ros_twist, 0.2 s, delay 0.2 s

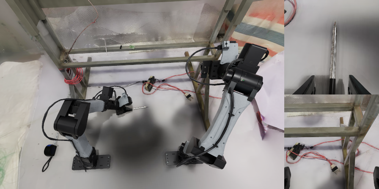R 285 -339 440, 82 0 -57, 0 -100 0, 98. L 314 41 43, 17 -76 -63, -98 -20 -2, 38. Camera -138 -32 927, 52 -1 -85, -4 -100 -2

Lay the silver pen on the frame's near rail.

right_twist: {linear: {x: 0.000, y: 0.000, z: 0.000}, angular: {x: 0.00, y: 0.00, z: 0.00}}
right_gripper: {position: 0.098}
left_twist: {linear: {x: 0.020, y: -0.061, z: -0.042}, angular: {x: -0.02, y: -0.04, z: -0.02}}
left_gripper: {position: 0.038}
